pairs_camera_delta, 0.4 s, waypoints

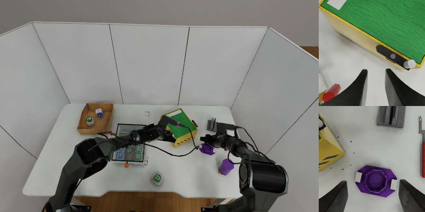R 284 185 905, -1 17 99, 99 15 -2, 61. L 29 151 920, 28 17 94, 85 41 -33, 21. Camera 923, 2 -65 -76

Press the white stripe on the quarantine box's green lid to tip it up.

R: position x=-17 y=-17 z=+4 rotation rx=+5.6 ry=+0.4 rz=+7.9 grip=-1 | L: position x=+9 y=-50 z=+24 rotation rx=+3.0 ry=+4.0 rz=+0.6 grip=-8
